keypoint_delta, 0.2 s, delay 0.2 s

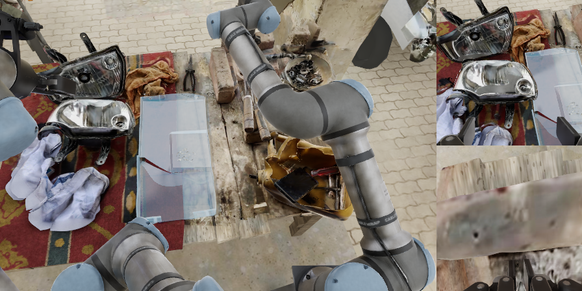R 116 842 918, 0 100 5, 100 0 1, 13. L -349 494 413, -1 87 49, 100 1 -1, 88. Camera 923, 2 87 50, 100 -2 0

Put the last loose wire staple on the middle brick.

R500476497503500505494500504 L500500500504500500495500500
